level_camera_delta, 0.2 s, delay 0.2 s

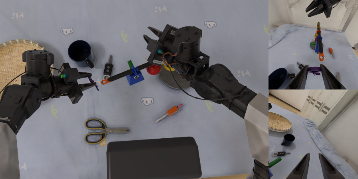R 43 681 330, -52 45 72, 44 -59 68, 23. L -137 765 214, 69 65 32, 44 -3 -90, 28. Camera 1002, 0 97 23, 100 0 0

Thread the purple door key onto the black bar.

R500500500500500500501 L511507487499505505472
